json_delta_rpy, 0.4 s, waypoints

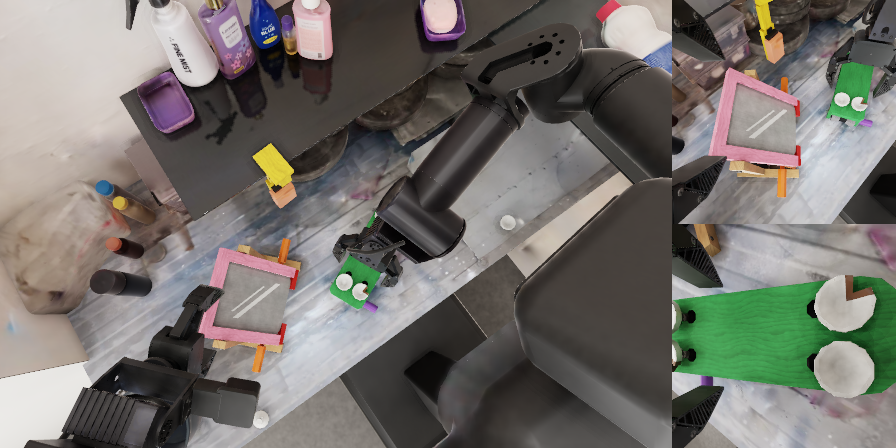R 228 58 52, -13 25 -96, -90 -43 1, 103. L 293 327 282, 29 -31 -91, -62 66 -42, 103. Camera 188 155 950, 18 -12 -98, -56 -83 0

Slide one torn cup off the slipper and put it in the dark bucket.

{"right": {"position": {"x": 41.0, "y": -84.9, "z": 1.7}, "rotation": {"roll": 25.0, "pitch": 10.4, "yaw": 1.6}}, "left": {"position": {"x": -0.1, "y": -0.2, "z": -0.1}, "rotation": {"roll": 0.0, "pitch": 0.1, "yaw": 0.0}}}
